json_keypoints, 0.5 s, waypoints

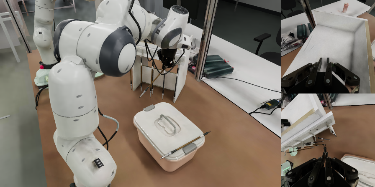R 531 -171 328, 10 32 -94, 27 -92 -29, 7. L 630 93 333, 42 -30 -86, -56 -83 1, 23. Camera -12 -938 878, 36 70 -62, 89 -46 -1
{"right": {"points": [519.7, -209.9, 440.8, 527.7, -158.8, 331.7, 534.8, -183.2, 324.0]}, "left": {"points": [578.7, 128.1, 435.9, 617.6, 74.9, 333.4, 641.7, 110.4, 333.1]}}

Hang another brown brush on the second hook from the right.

{"right": {"points": [470.8, -181.2, 389.3, 525.0, -125.0, 297.6, 535.9, -141.7, 296.0]}, "left": {"points": [582.9, 129.8, 407.5, 620.0, 78.0, 303.5, 644.4, 113.6, 303.4]}}
